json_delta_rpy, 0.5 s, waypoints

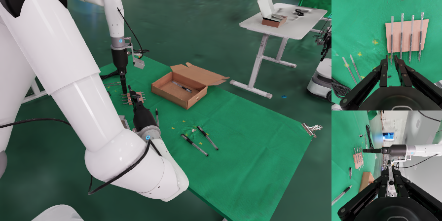R 299 -55 172, 47 88 0, 1 0 100, 8. L 418 162 32, 0 0 -100, -62 -79 0, 17. Camera -136 -627 663, 58 52 -63, 67 -74 0

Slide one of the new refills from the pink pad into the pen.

{"right": {"position": {"x": -0.2, "y": 0.0, "z": -0.2}, "grip": 0.00}, "left": {"position": {"x": -1.6, "y": -0.5, "z": -14.6}, "rotation": {"roll": -0.2, "pitch": 0.3, "yaw": 0.1}, "grip": 0.00}}
